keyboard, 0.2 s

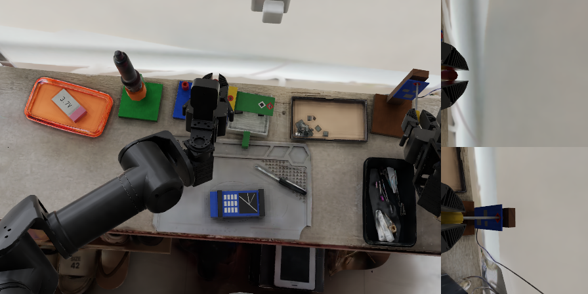R 408 967 322, 14 66 74, 98 0 -18, 15. L -12 991 411, 12 50 86, 99 -1 -14, 13. Camera 1155, 0 97 26, 100 0 0

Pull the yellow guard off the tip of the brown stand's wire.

R> s4 k2 j1 x15 L> a25 f2 w8 e8 x13
